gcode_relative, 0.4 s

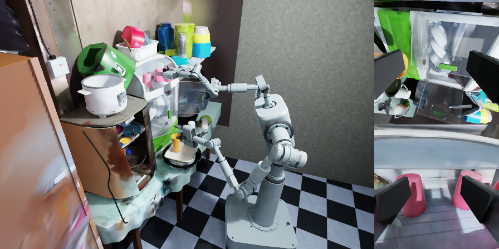R 875 -297 687, 88 -46 -10, -46 -89 1, 75. L 707 -8 347, 78 -61 -14, 16 -2 99, 88. Base. Camera 462 1326 1238, 11 -85 -52, -99 -13 0

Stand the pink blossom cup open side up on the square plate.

T1 G91 G1 X-49.7 Y-81.9 Z-17.1 A1.3 B-0.6 C-21.2 S75.3
T2 G91 G1 X0.0 Y0.0 Z0.0 A0.0 B0.0 C0.0 S88.0
